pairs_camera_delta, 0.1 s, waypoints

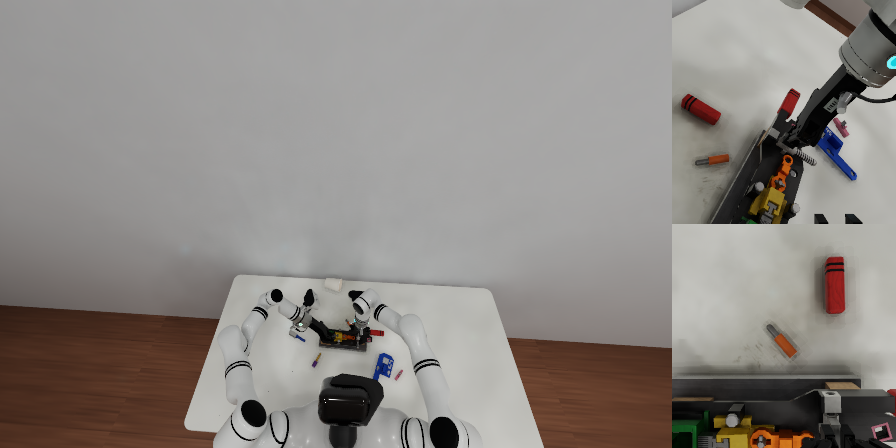R 101 493 1220, -1 66 75, 99 9 -7, 7. L -23 474 1147, 62 65 45, 23 39 -89, 20. Camera 1338, 0 -66 -75

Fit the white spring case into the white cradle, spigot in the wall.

R: position x=+1 y=-4 z=+3 rotation rx=+0.5 ry=-0.1 rz=-0.1 grip=-7 | L: position x=-1 y=+0 z=+0 rotation rx=-0.2 ry=+0.1 rz=+0.1 grip=-1
